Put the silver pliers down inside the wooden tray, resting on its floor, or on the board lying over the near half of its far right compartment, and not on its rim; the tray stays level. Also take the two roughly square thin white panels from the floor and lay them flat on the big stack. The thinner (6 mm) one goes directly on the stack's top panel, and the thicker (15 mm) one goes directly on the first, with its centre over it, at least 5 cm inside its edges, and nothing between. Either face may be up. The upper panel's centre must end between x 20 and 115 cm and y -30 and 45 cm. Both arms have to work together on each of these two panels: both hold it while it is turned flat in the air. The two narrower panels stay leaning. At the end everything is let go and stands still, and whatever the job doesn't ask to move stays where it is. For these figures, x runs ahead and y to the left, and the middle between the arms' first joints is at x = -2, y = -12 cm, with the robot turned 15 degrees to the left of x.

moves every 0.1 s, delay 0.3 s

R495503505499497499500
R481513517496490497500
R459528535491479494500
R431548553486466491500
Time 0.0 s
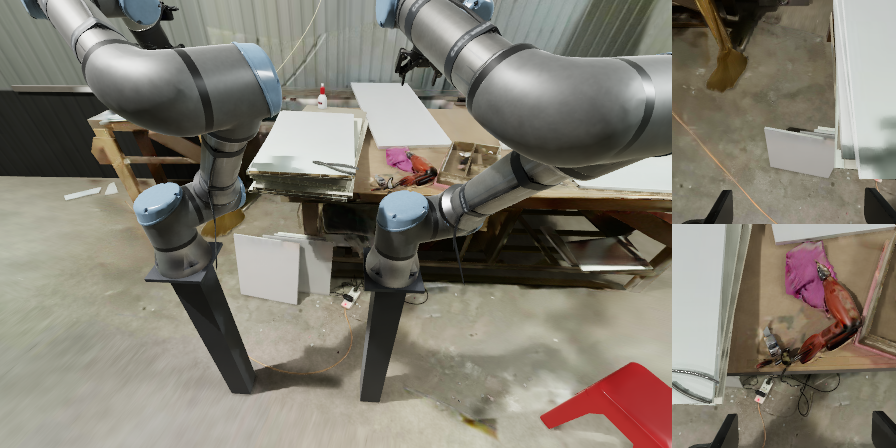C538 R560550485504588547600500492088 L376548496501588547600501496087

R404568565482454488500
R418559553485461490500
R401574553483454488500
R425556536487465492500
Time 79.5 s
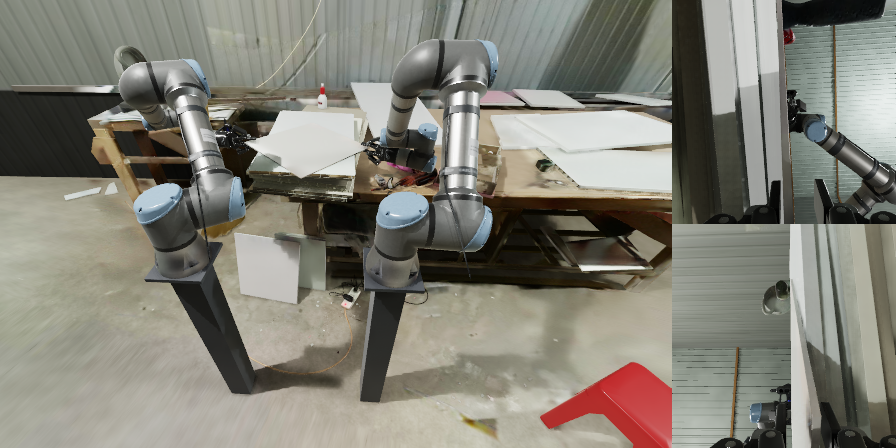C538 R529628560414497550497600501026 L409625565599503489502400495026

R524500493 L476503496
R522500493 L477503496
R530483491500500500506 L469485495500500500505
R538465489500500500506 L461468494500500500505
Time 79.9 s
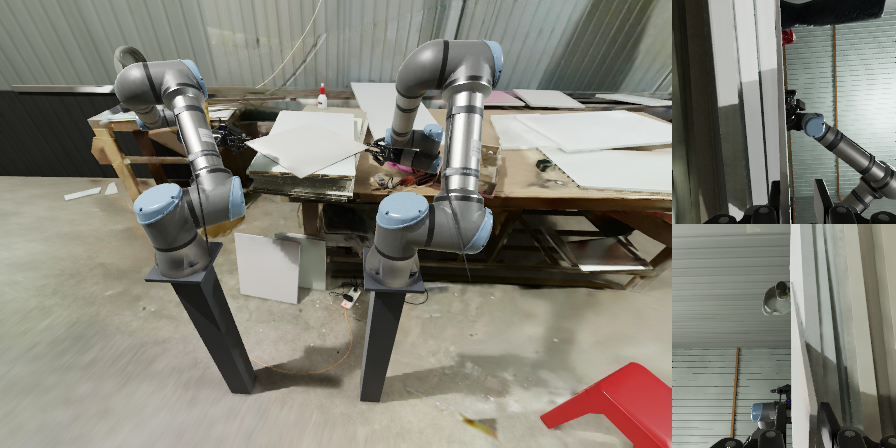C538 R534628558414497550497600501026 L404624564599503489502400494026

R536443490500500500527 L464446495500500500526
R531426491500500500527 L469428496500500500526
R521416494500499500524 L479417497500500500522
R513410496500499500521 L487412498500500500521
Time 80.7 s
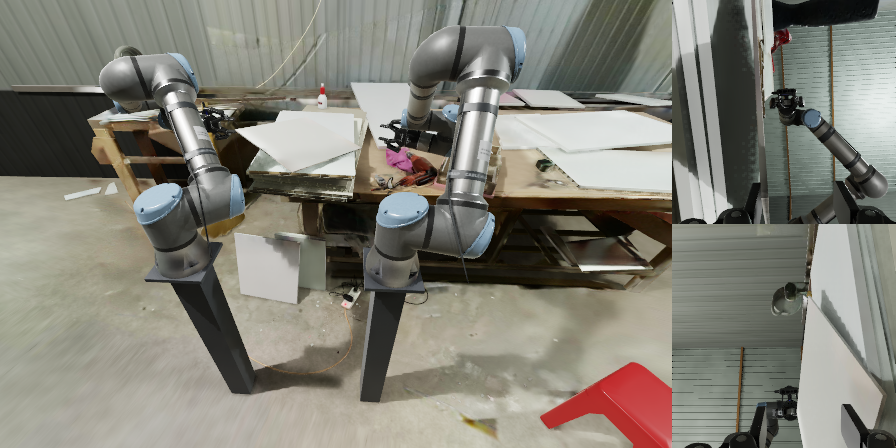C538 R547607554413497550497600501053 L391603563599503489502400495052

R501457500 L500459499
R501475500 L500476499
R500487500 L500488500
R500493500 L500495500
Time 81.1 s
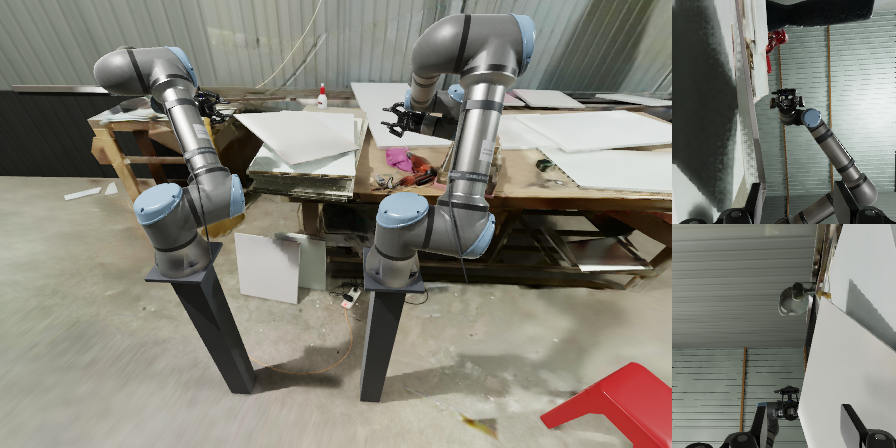C538 R548589554413497550497600501053 L391585562599503489502400495052

R500496500 L500498500
R500498500
hold
hold
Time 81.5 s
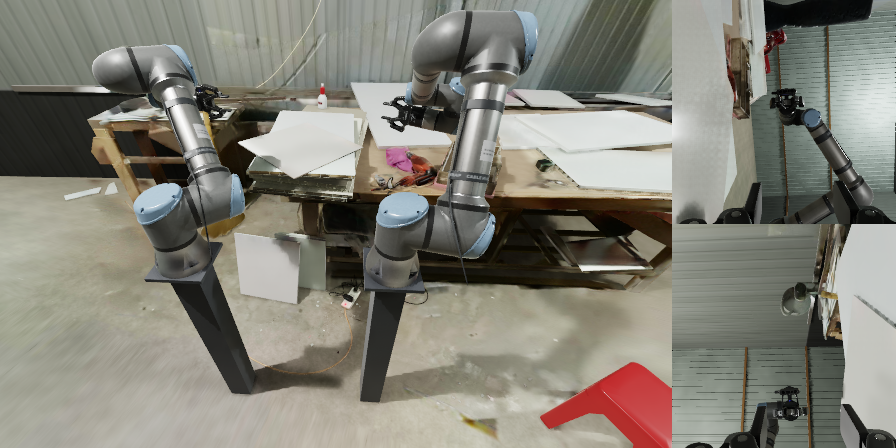C538 R548586554413497550497600501053 L391582562599503489502400495052

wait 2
L499501500
L498504500497499501500
L497507501494499502500
L495511501489499504500
L493515502485499505500
L491519502481498506500
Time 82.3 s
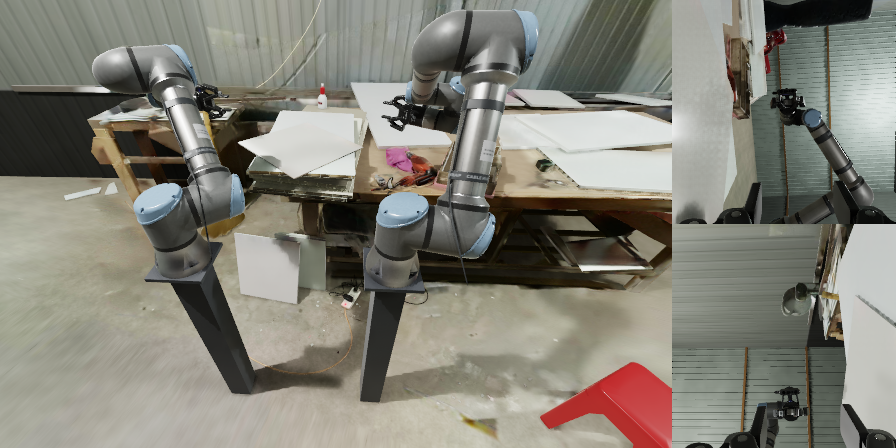C538 R548586554414497550497600501053 L390583562599503489502400495052

L490523502477497507500
L488526503474497508500
L487529503472496509500
L486530503470495510500
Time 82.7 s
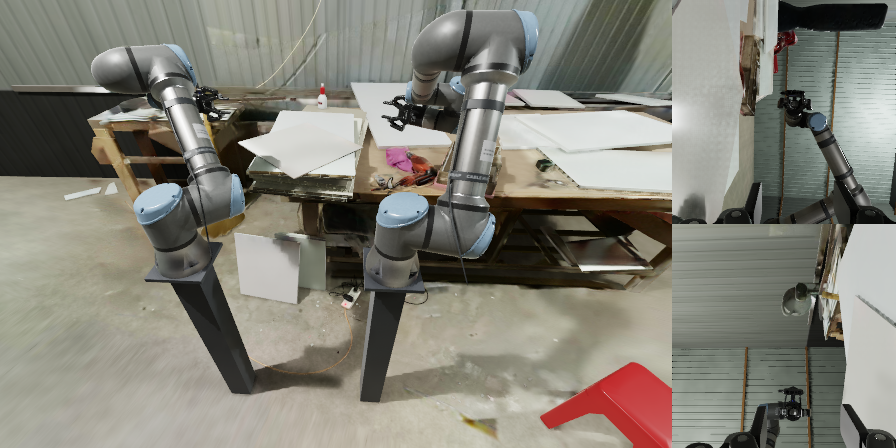C538 R548586554414497550497600501053 L389587563599506490507401509052

L485532504468494510500
L484532504467493511500
L483532504467492511500
L483531504467492510500
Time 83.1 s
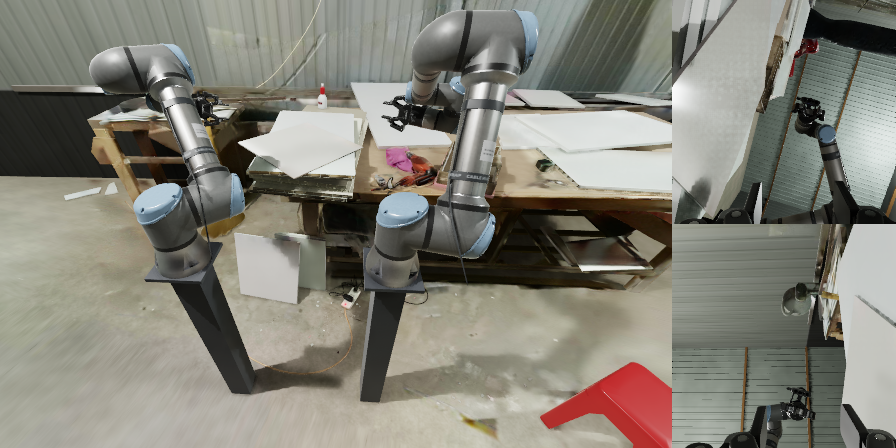C538 R548586554414497550497600501053 L386594564599512491514406532052

L484529504469491510500
L485528504470491509500
L486525504473491508500
L487522504475492507500
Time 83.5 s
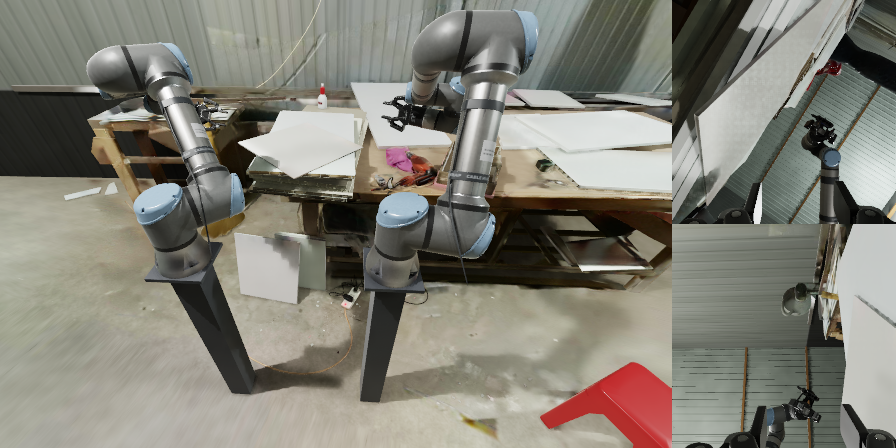C538 R548586554414497550497600501053 L382601565598519493520420557052

L489519503479493506500
L491515502483494505500
L493511502488495503500
L495507501492497502500
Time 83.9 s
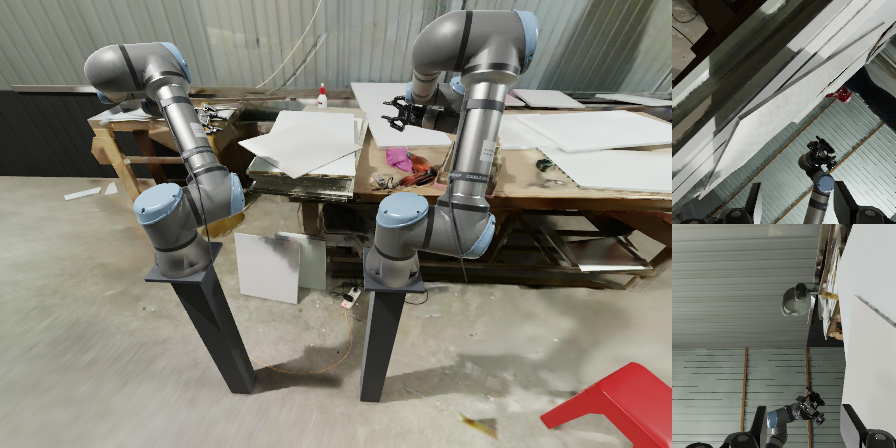C538 R548586554414497550497600501053 L378607566597525495520436574052

L497504500495498501500
L499502500
hold
hold
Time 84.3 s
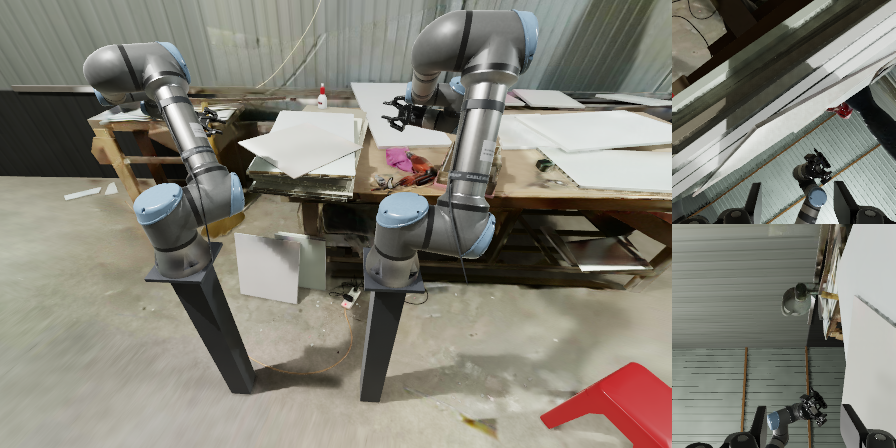C538 R548586554414497550497600501053 L377610566596527496519444581052

hold
hold
hold
hold
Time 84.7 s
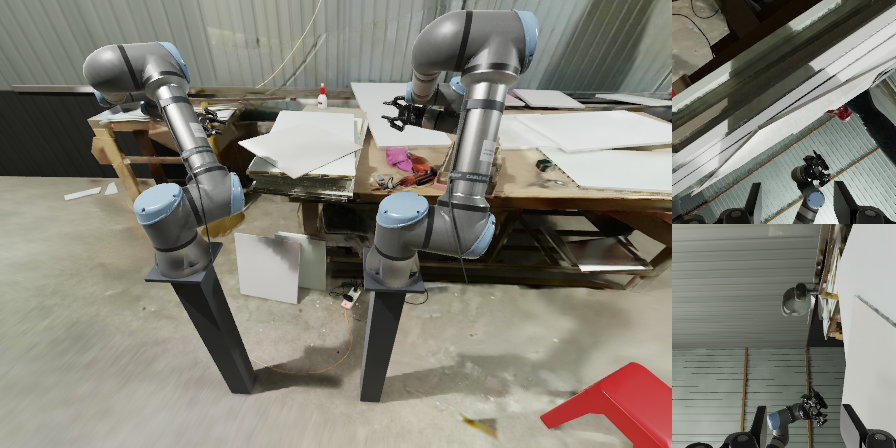C538 R548586554414497550497600501053 L377610566596527496519445582052

L499505501500501501500
L496518503498502503500
L492540506495504506500
L487569511491506510500
L483598515486508514500
L478627518483508519500
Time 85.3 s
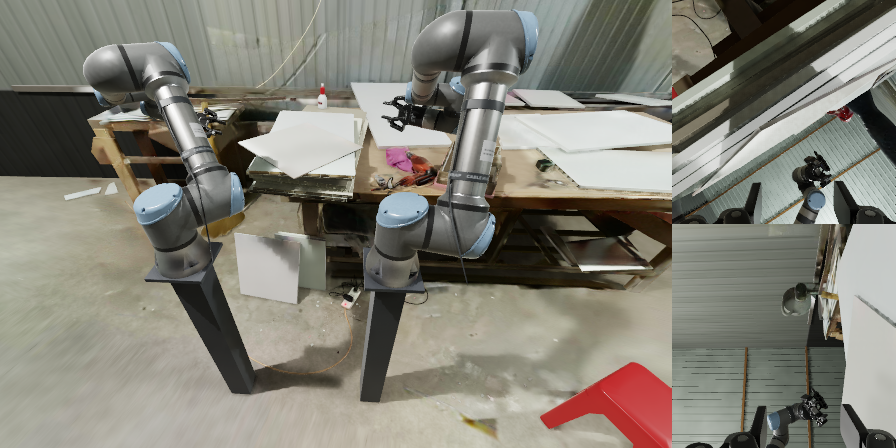C538 R548586554414497550497600501053 L376612566596529495520446582052

L482606515486506516500
L479625516484506520500
L477644517483505525500
L481619513486504521500
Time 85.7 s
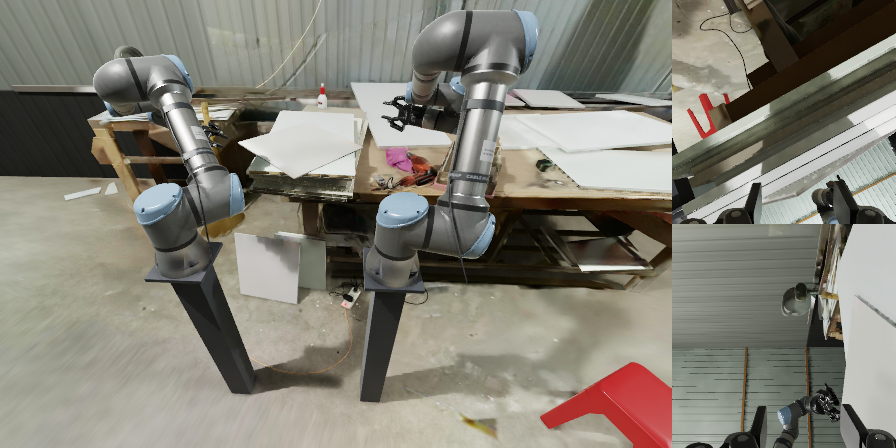C538 R548586554414497550497600501053 L372635570591539486531459586052

L478641514484503526500
L484605510488501519500
L480629511487500525500
L477650512486497530500
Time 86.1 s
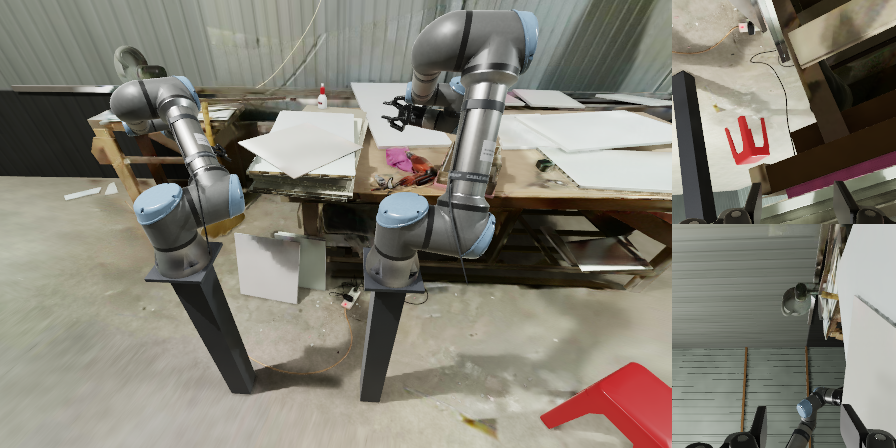C538 R548586554414497550497600501053 L366665574582553476541476588052

L481625509489498525500
L479642509489495530500
L485605506492496522500
L484620505492494526500
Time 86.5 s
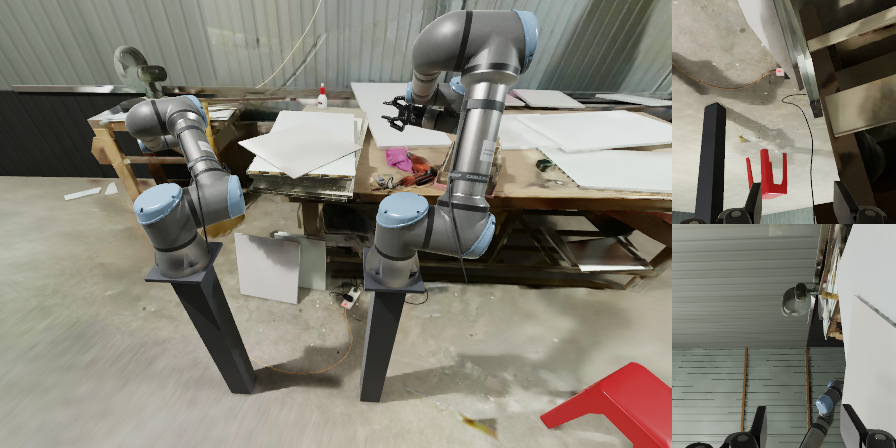C538 R548586554414497550497600501053 L361696577569566470543495590052

L483630503493492529500
L486606502494493524500
L486611500495491526500
L487608499496490526500
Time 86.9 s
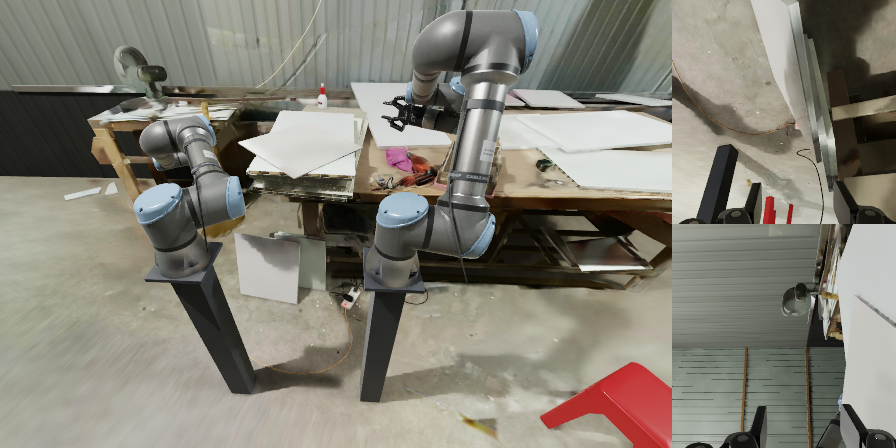C538 R548586554414497550497600501053 L357724578555577468539510591052

L487604497497489525500
L489592497498490523500
L492571496499492518500
L496547497500495512500
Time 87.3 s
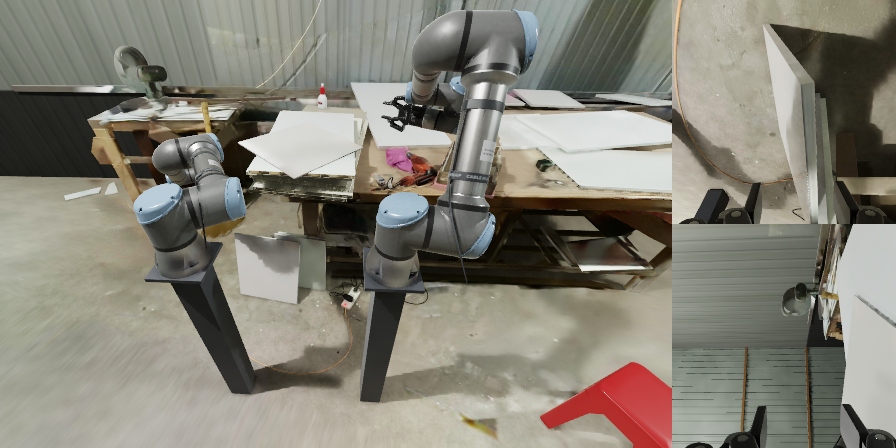C538 R548586554414497550497600501053 L353747579541586468530520593052

L499528497500497507500
L500516498500499503500
L501509498
L502506499
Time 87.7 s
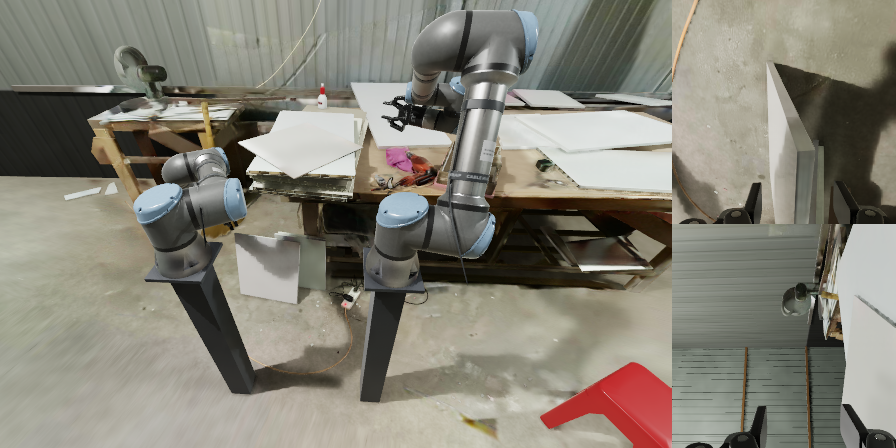C538 R548586554414497550497600501053 L351765578529591470520525595052

L502504499
L502503499
L501502499
hold
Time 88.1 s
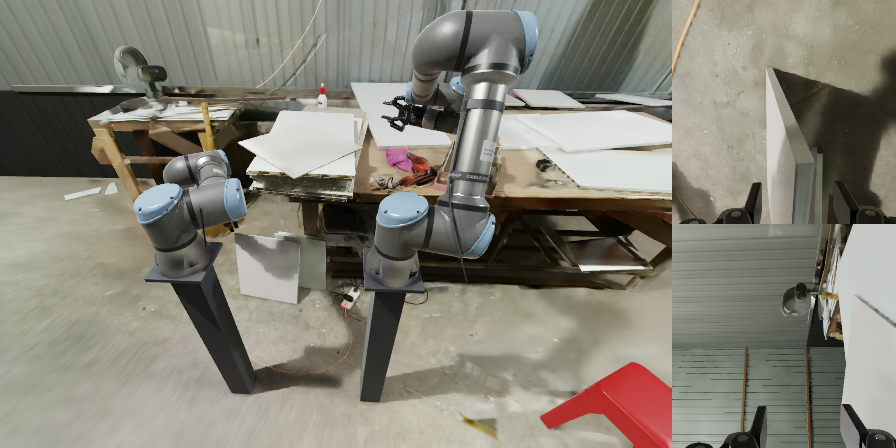C538 R548586554414497550497600501053 L351767578527592471519525595052

hold
hold
hold
hold
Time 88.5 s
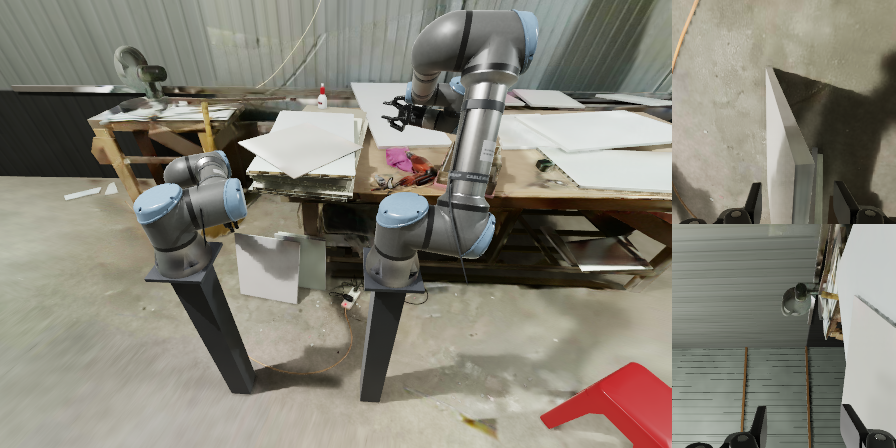C538 R548586554414497550497600501053 L351768578527591470519525595052

L503504499500499500488
L505510497500499500488
L508515496500499500488
L510519495
L510517496501499500500
L509517496
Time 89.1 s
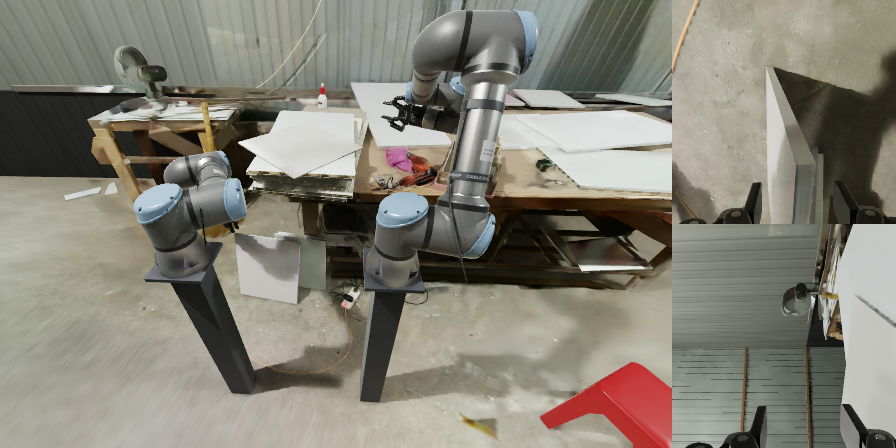C538 R548586554414497550497600501053 L352769577528591470518525595043

L508517496
L507518495
L507517495
L506516496
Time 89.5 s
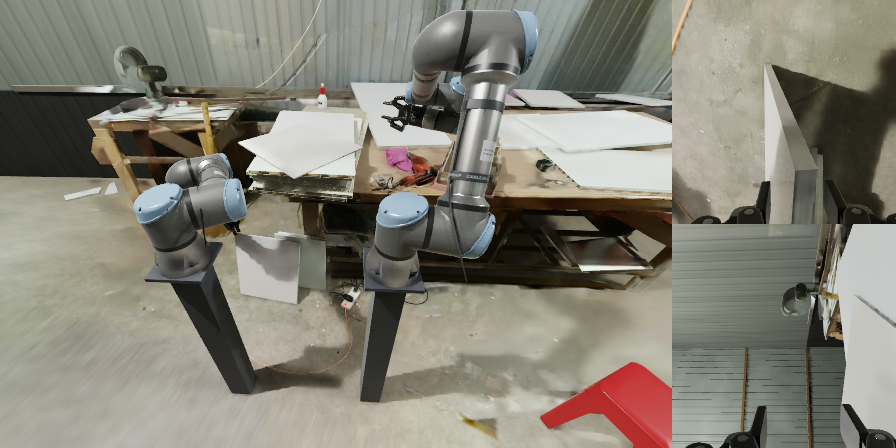C538 R548586554414497550497600501053 L354774576528592471518525595040

L505514497
L504513497
L503509498
L503508498
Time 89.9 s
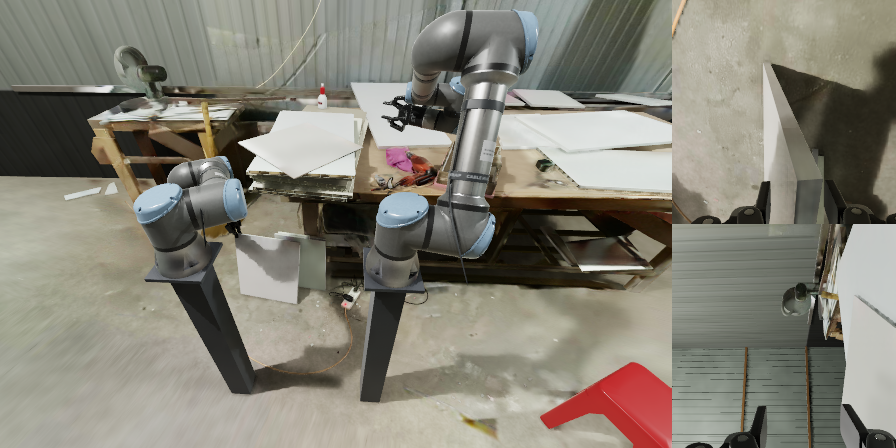C538 R548586554414497550497600501053 L355777575528592471518525595040

L503508498
L503508498
L503508498
L502507499
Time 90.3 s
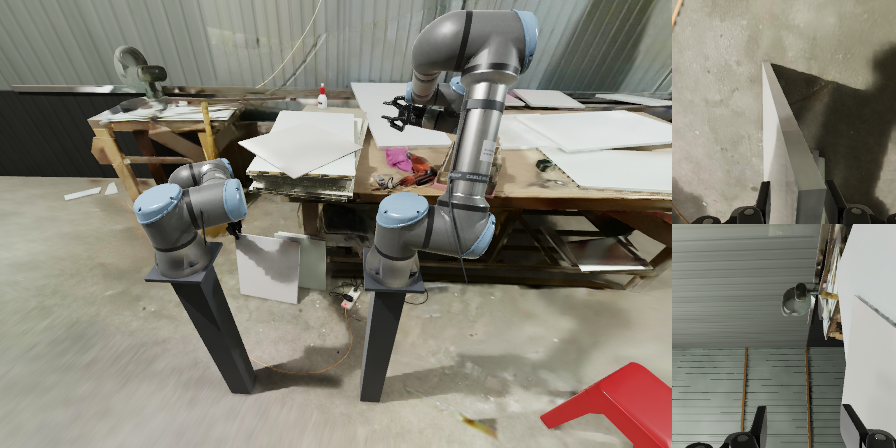C538 R548586554414497550497600501053 L356780574528592471518525595040

L502507499
L502506499
L502506499
L502505499
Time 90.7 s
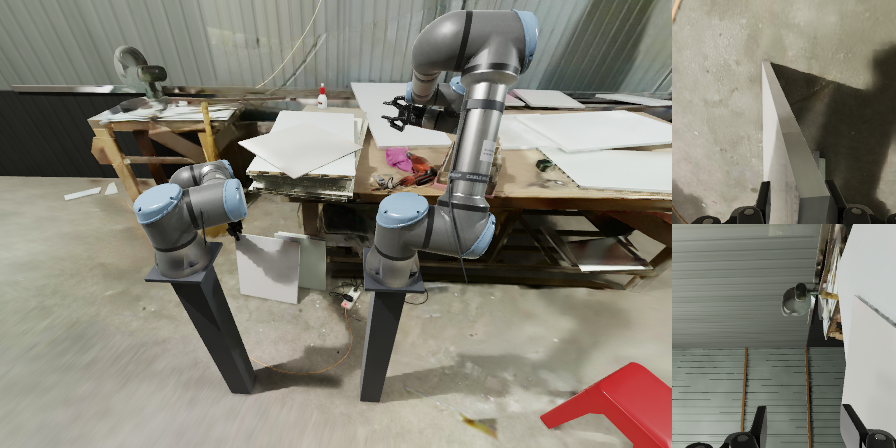C538 R548586554414497550497600501053 L357782574528592471518525595040

L502505499
L502504500
L501504500
L501504500
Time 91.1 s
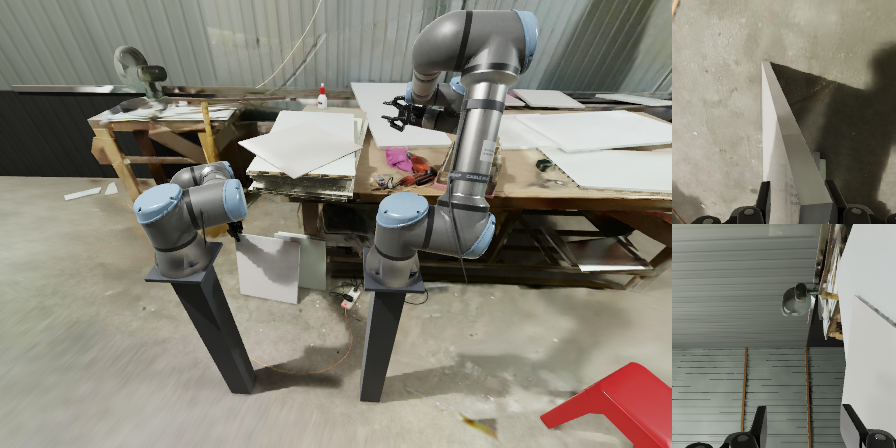C538 R548586554414497550497600501053 L357783573528592471518525595040

L501504500
L501504499
L502504499
L502504499
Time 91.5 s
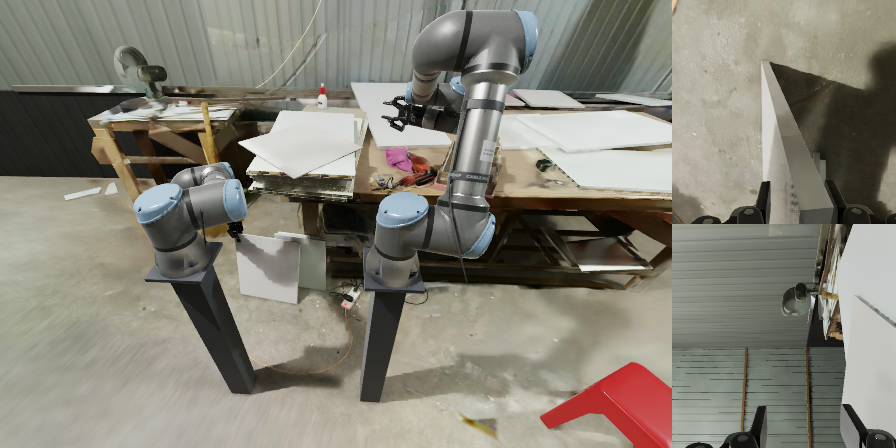C538 R548586554414497550497600501053 L357784573528592471518525595040

L502504499
L501504500
L501503500500499500460
L501502500500499500460
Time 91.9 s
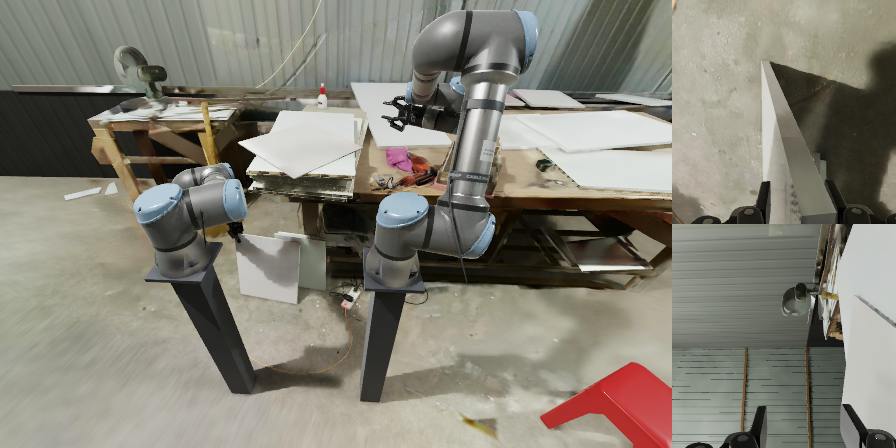C538 R548586554414497550497600501053 L358785573528592471518525595040

L501501500500499500460
hold
L500500500500500500472
L500501500500500500476
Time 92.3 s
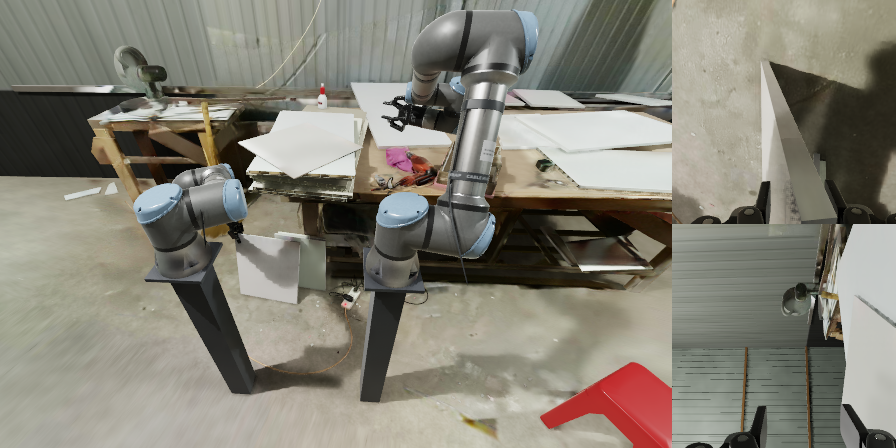C538 R548586554414497550497600501053 L358785573528592471517525595034

L500501500500500500476
L500501500500500500476
hold
hold
hold
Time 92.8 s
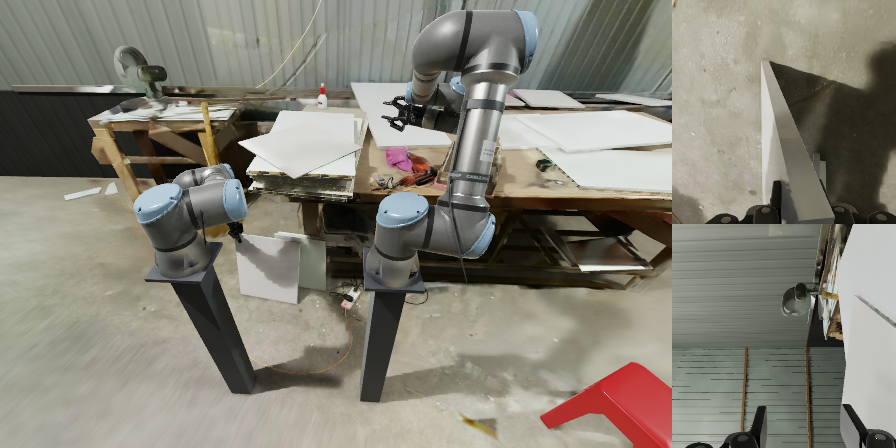C538 R548586554414497550497600501053 L358785573528592471517525595024

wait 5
L499498495498501500490
L498495489496502500490
L498495489496502500490
L499490482495503499490
L501486478494503498478
L509476476497502496479
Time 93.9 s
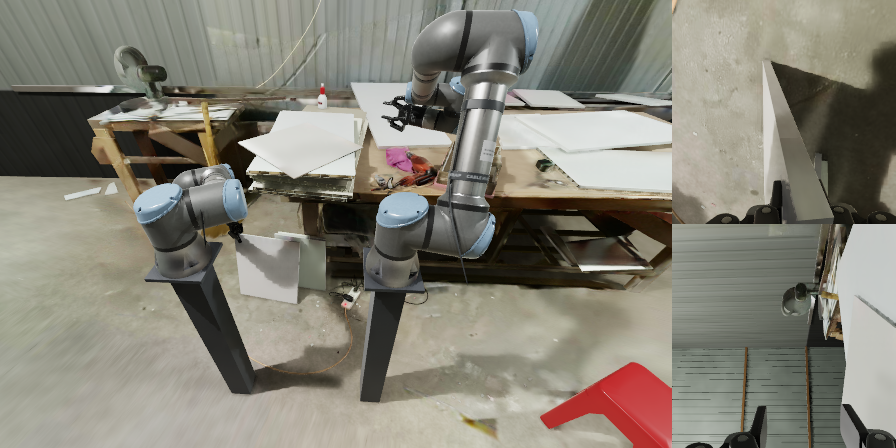C538 R548586554414497550497600501053 L358785572528591470518526595023

L517467476499500494481
L524458477502498493483
L529451477504497492483
L533445476506496492483
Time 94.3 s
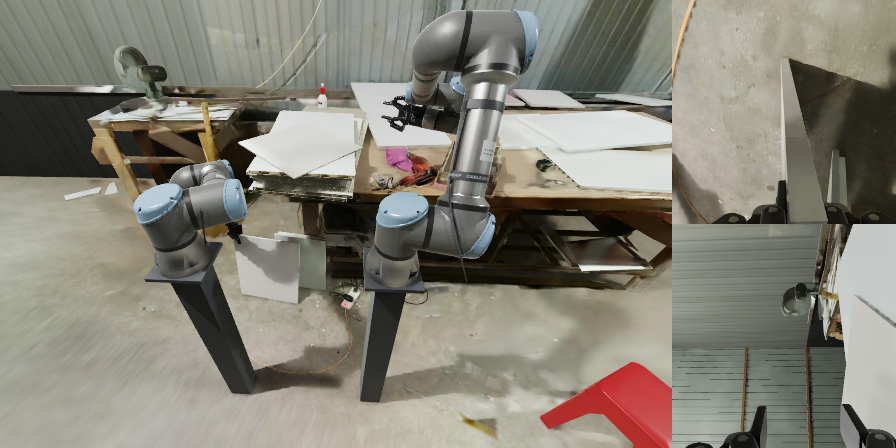C538 R548586554414497550497600501053 L358782566528589465521530593017

L536441475507496491490
L539434472507495491490
L540428470507495491490
L539422469506494492490
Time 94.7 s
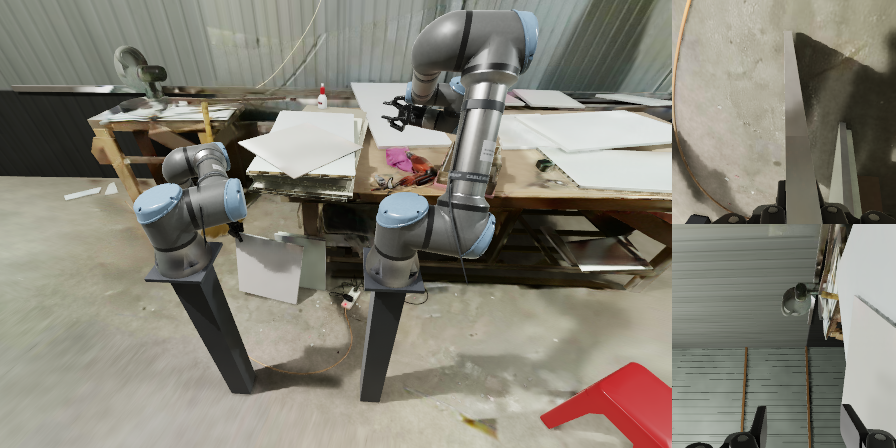C538 R548586554414497550497600501053 L365772560535588468520527594017

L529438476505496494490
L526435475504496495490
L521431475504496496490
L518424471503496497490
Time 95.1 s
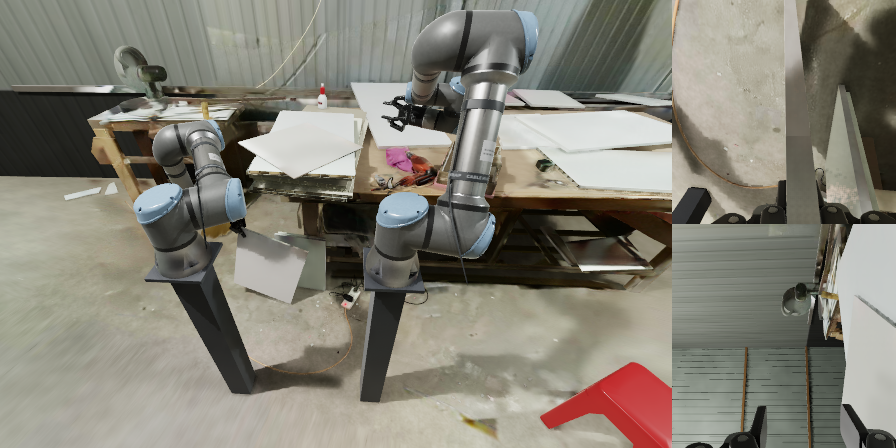C538 R548586554414497550497600501053 L375756553543587474518520596017

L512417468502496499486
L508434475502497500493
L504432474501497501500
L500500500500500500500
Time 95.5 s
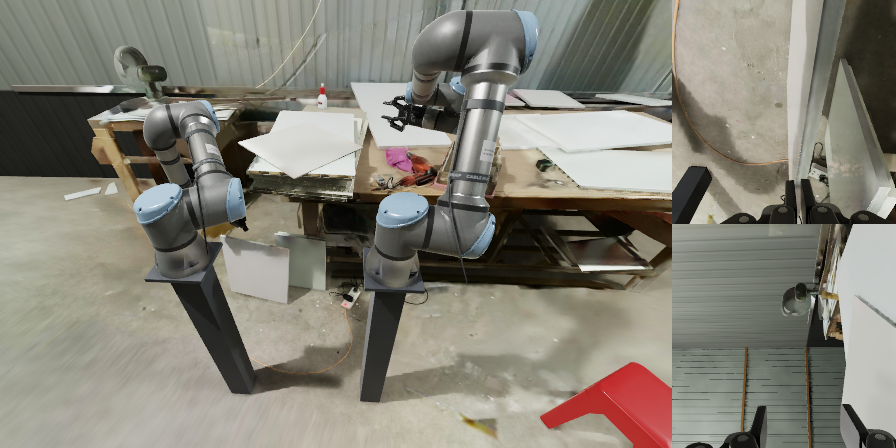C538 R548586554414497550497600501053 L381738546547585478516517597001

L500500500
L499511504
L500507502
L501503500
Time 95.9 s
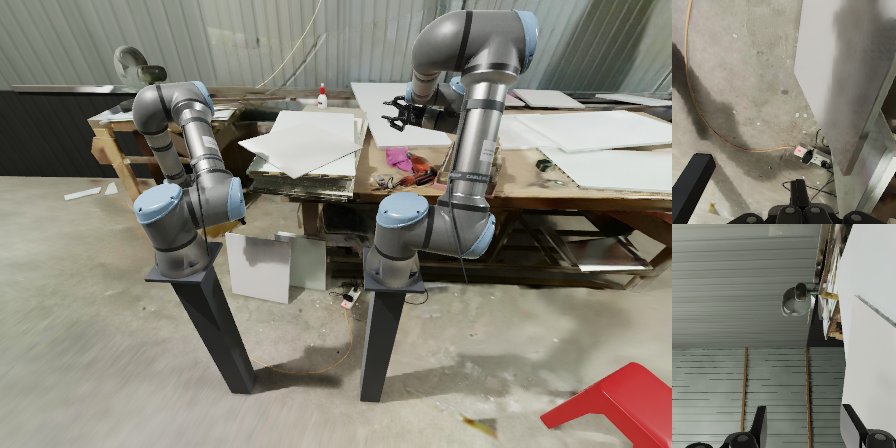C538 R548586554414497550497600501053 L381728542547586479514516598000

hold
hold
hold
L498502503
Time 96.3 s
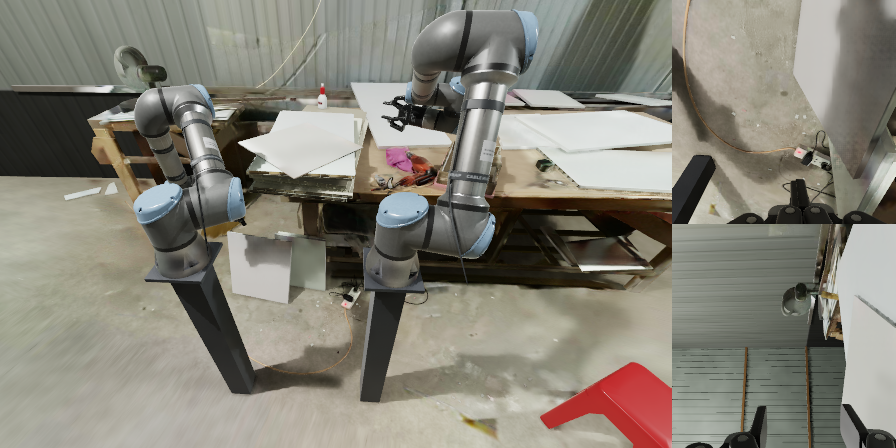C538 R548586554414497550497600501053 L381729542547585478515516598000

L492508510500500502500
L482516520501501503500
L471526532501501505500
L460536543501502507500
L450545552501502509500
L443552558501503510500
L438556561501503511500
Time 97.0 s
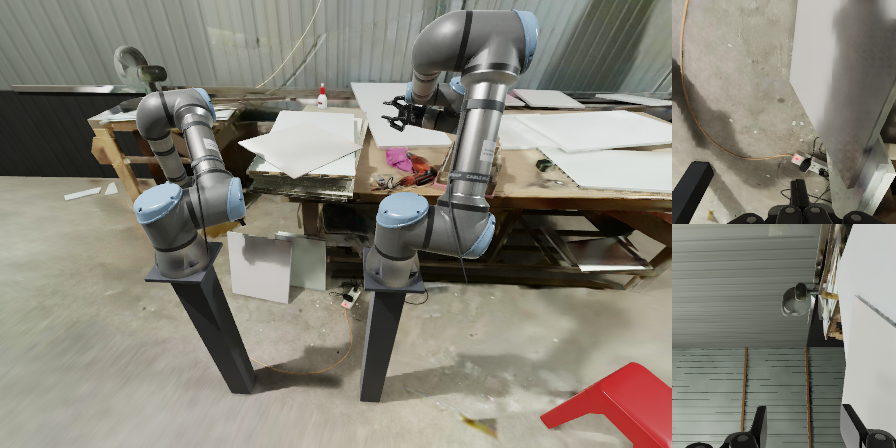C538 R548586554414497550497600501053 L378733547545587479515516597000

L436557561501503512500
L437557558500503512500
L439554553500503512500
L444549546500503512500
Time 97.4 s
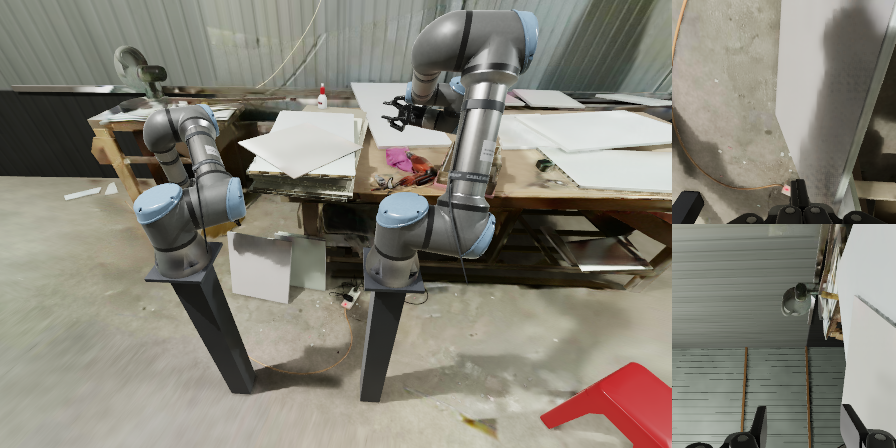C538 R548586554414497550497600501053 L366745560538590478516516597000

L449544538500503511500
L457537530501502510500
L465529523501502508500
L474521516501501506500
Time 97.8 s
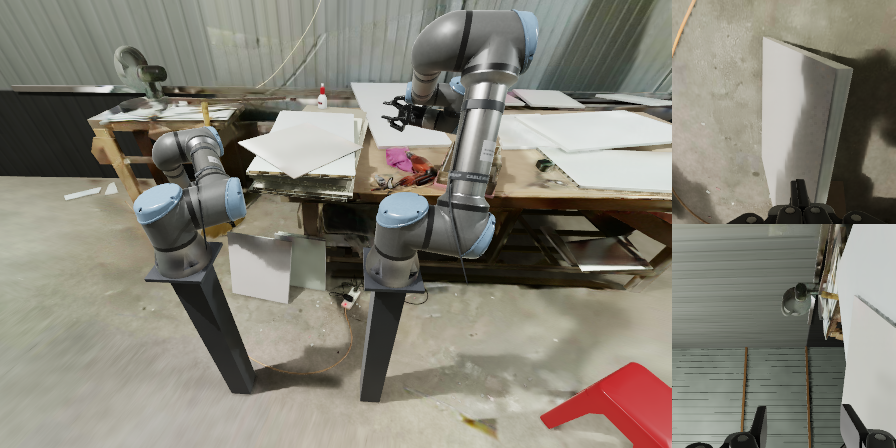C538 R548586554414497550497600501053 L351758574528593478518518597000

L483513510500501504500
L490507505
L494504502
L497502501
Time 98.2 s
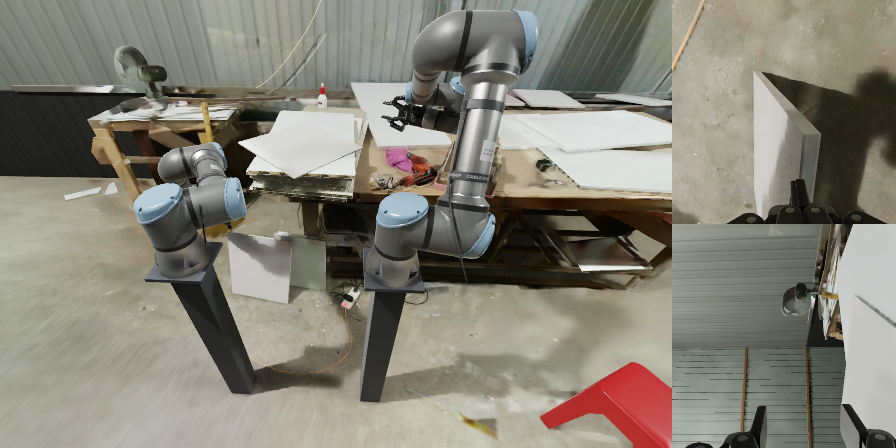C538 R548586554414497550497600501053 L343766580521595478518518597000

L498501500
hold
hold
hold
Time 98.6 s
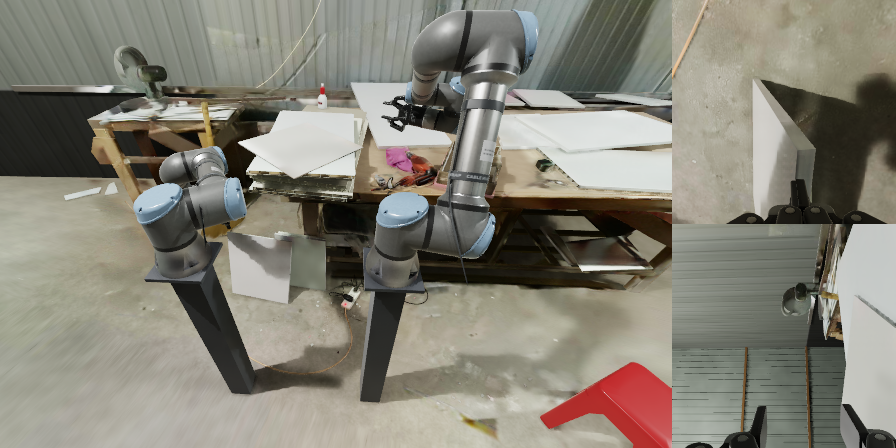C538 R548586554414497550497600501053 L341767581519596478518519597000

L499500500500500500540
L499500500500500500540
L500500500500500500540
L500500500500500500540
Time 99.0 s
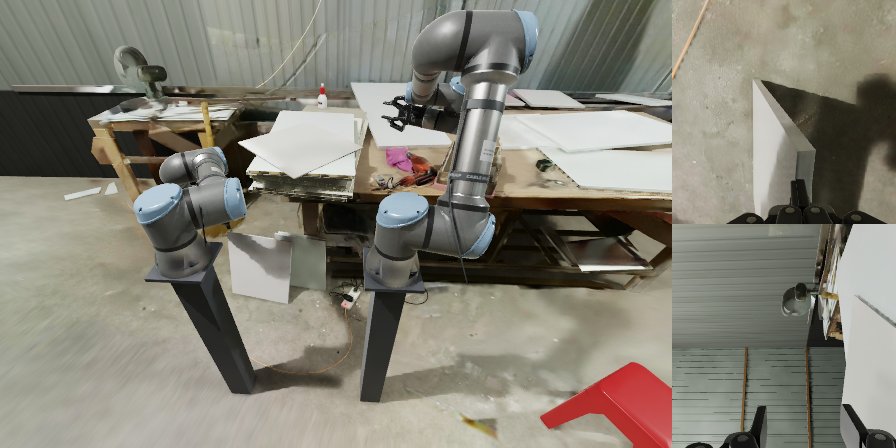C538 R548586554414497550497600501053 L341767581519596478518519596000

L500500500500500500533
L500500500500500500519
L500500500500500500505
L500500500500500500506
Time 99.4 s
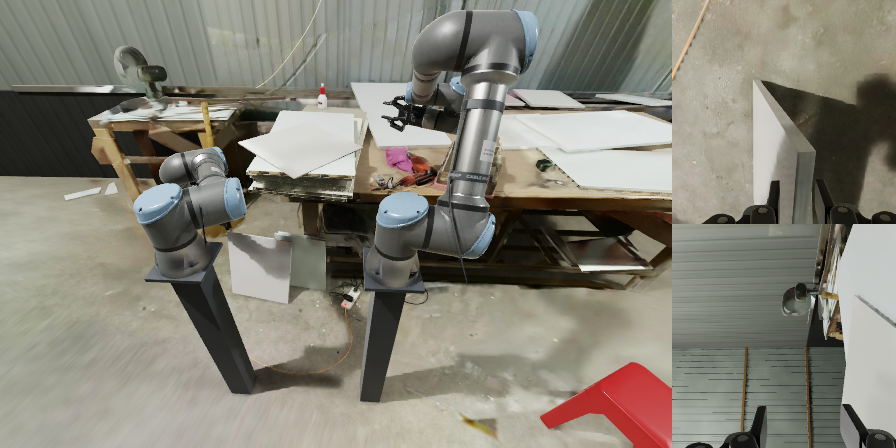C538 R548586554414497550497600501053 L341767581519596478518519596040

hold
hold
hold
hold
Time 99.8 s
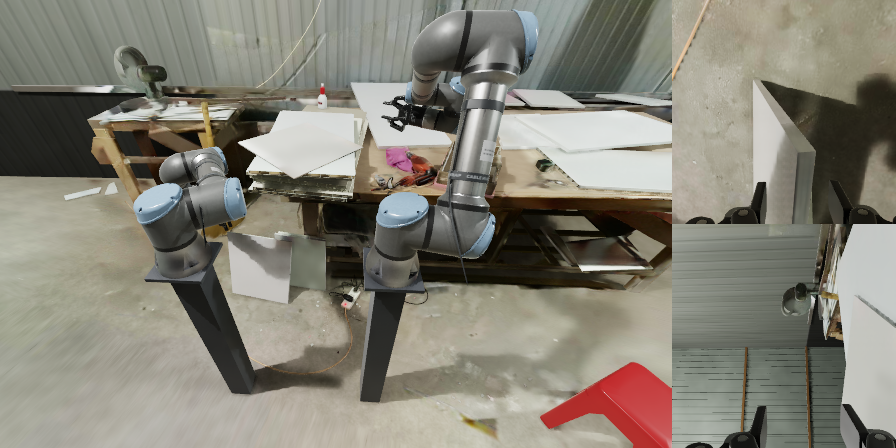C538 R548586554414497550497600501053 L341767581519596478518519597046

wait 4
L502505499
L503511498
L505517497
L506520497
L507522496
L507522497
L506522496
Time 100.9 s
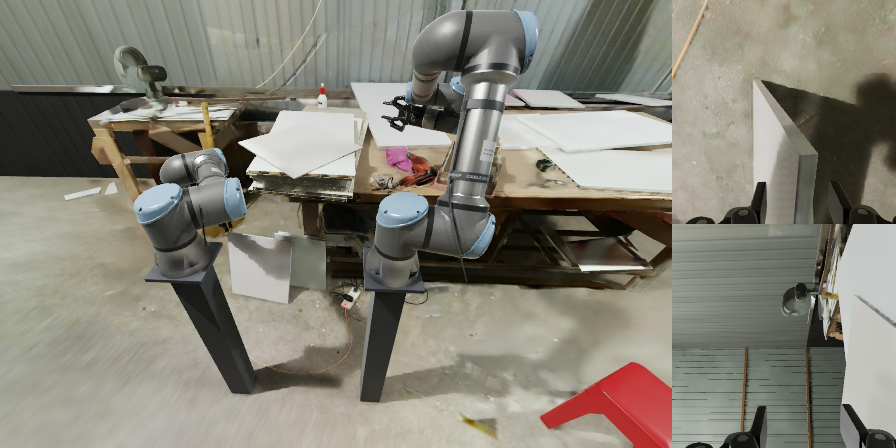C538 R548586554414497550497600501053 L341770581519596478518519596045

L506522496
L506523496
L506523496
L506524496
